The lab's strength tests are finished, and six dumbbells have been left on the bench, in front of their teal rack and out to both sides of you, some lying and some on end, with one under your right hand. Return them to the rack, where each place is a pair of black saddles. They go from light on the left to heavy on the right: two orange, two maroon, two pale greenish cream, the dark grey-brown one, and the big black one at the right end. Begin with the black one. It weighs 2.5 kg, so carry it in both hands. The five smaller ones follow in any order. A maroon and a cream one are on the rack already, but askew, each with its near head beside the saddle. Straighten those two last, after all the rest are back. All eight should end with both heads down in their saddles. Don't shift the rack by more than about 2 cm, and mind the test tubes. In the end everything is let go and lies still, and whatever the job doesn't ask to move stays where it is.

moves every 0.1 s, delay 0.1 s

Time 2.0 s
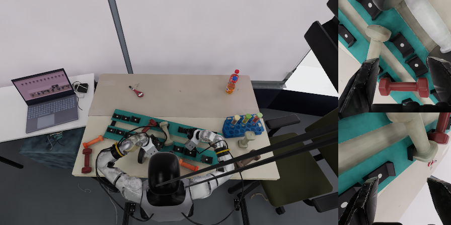C559 R516749363438567541434427519056e564725306 L478737338531593520417536457056e423709311

R455498495513464489500 L534511470510534517500e536484528
R456498492511464489500 L530514471510532519500e540480525
R457499489510464488500 L526518473510530520500
R459499486508466487500 L519522478507523519500
R460501484506467486500 L512521486507517517500
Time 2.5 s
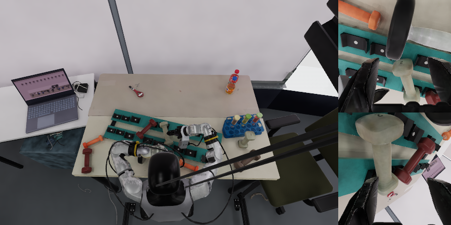C559 R496745361431570519429439466056e551720321 L493742324516597519402514511056e439704323

R464503482505468486500 L506516494506509512500
R467503481504470487500e467470517 L503511499504504507500e515484501
R477507481503473485500e472467512 L501505503503500503500e506482499
R476505480502473486500 L501502502
R479508478500473485500
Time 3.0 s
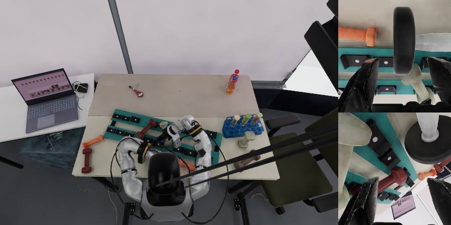C559 R482745352440580495444454431056e536708329 L495747321505597524403499524056e449698326

R481506478500473485500 L501500502
R488506480500475484500 L502499502e502482496
R490507481500475484500 L502498502e502478495
R494505485501479487500e467477493
R498505489501483488500 L499502499
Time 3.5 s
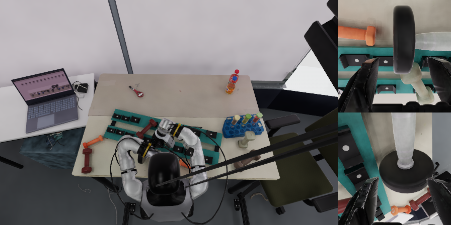C559 R474746341464589474469462413056e520698329 L496747321504597525403498524056e450693325

R500504494499489493500 L501500501
R498502496499493495500 L501499502e502481494
R501500504502498497500 L501499502e502481494
R501499504503499498500
R501498504503499499500 L499502499
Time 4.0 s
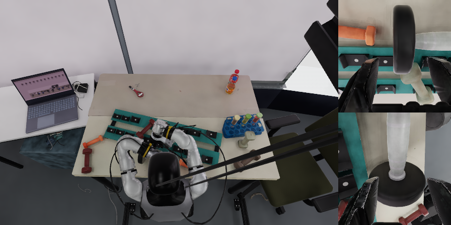C559 R473747338474591467478462410056e514694327 L496747322504597525403498524056e450690324

R500498503503499499500
R500499503503499499500
R500499503
hold
hold
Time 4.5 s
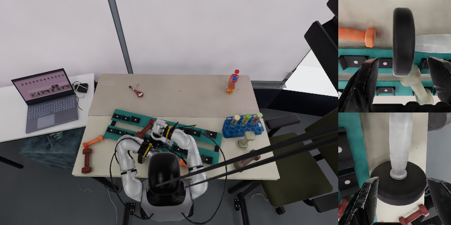C559 R473747338475592469478464409056e513694327 L495747321504597524403499523056e450689324

hold
hold
R497507497 L500505500
R493515495499500499500 L499510499500500499500
R489526489 L499517500
R488533489 L500522500
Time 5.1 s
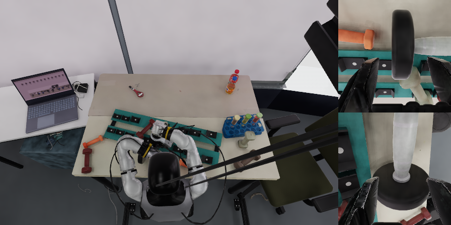C559 R472751338477593471478466409056e512696327 L495749321504597523403499523056e450690324

R489534489e493516500 L501523501
R488532488e491513498 L501522501
R492525491 L501516501
R494519492 L502511501
R497511495499501500460 L502506500500501499460
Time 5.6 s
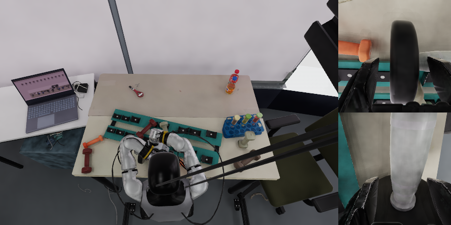C559 R468764334477593470479465409056e509702326 L495758321504597523403499523056e452695326

R498505496499500500460 L501504500500501499460
R499502497499500500460 L501502500500500499460
R500502499499500500470 L501501500501500500474
R500502499499500500470 L501501500501500500474
R500502499500501500470 L501501500500500499474
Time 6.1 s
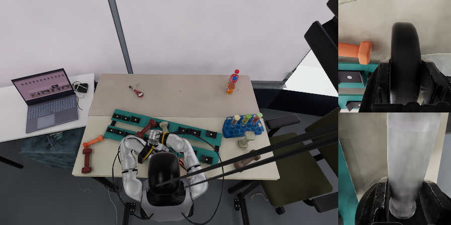C559 R468765333477592470479465409031e509703326 L495759321505597523403499523027e452696326

R495493500500501502490 L502497502501501498490
R491484502500501505490 L504492504502501498490
R490476503500501506490 L505486505503501498490
R489468505502502507490e502478499 L506480506504501498490
R493459512505506507490e510471500 L508474507507504498490
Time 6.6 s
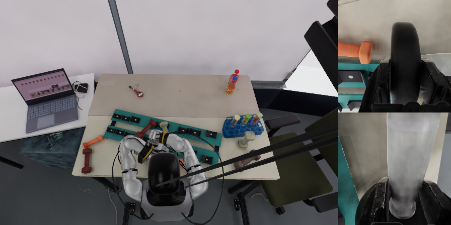C559 R468764333477593471477466409031e509702326 L495758321506597524403500524027e452695326

R497456516506509508490 L510472508509508498490
R504458519508511508490 L515473508510511498490
R508457523510513508490 L517474509511513498490
R509457523511513508490 L520476509511514498490
R511457524512514508490 L521478509511515498490
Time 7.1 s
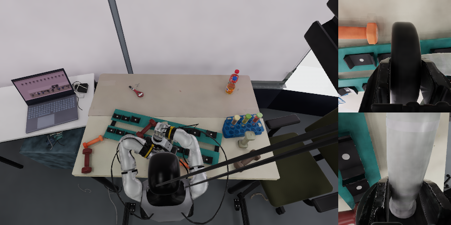C559 R473753341472595484464474410031e518694328 L498749324509594534407495537027e453688324

R515459524513515507490 L523479509511515498490
R515460523513514507490 L524480508511515497490
R518461523513515507490 L525482507510515497490
R519462524513516506490 L526483507510516497490
R522463523513517506490 L527484507510517496490
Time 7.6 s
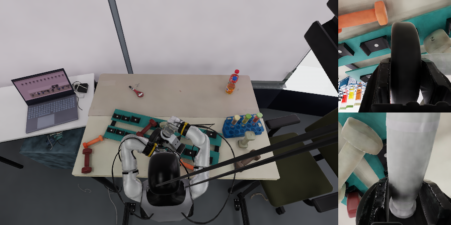C559 R486746349471596503444485419031e531690327 L506743327518589542418490557027e456685323

R523464523513517505490 L527485506509517496490
R525467522512518505490 L528486506508518495490
R527469522512518504490 L528487505508518494490
R526472520512518504490 L527489504507518494490
R529474520512519503490 L528490504506519493490
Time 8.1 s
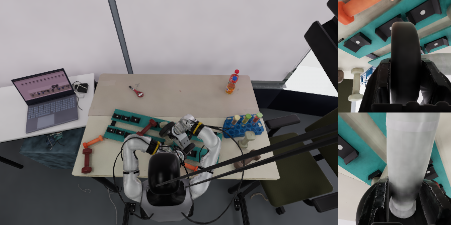C559 R502741356477596519424495435031e543687324 L516741329533584543435486575027e460683322

R529477518510519502490 L527492504505519493490
R531478519510520501490 L528492503505519493490
R531479518510519501490 L527493503505519493490
R530480517510519501490 L526493503504519493490
R532481517510520500490 L526494503504519492490
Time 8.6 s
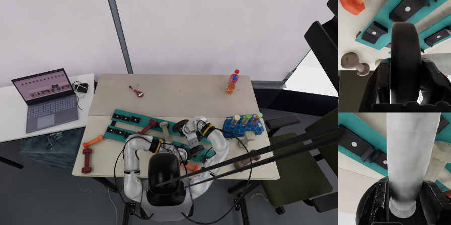C559 R520741360490596528409502459031e552686319 L525741330549580535458487590027e461685323

R531483515509520500490 L526494502503519492490
R532483514509520500490 L526494502503518492490
R532484514509519500490 L526494503503518493490
R531485513509519500490e512504490 L525495501502519493490
R531486513509520500490e511505490 L524495502502519493490
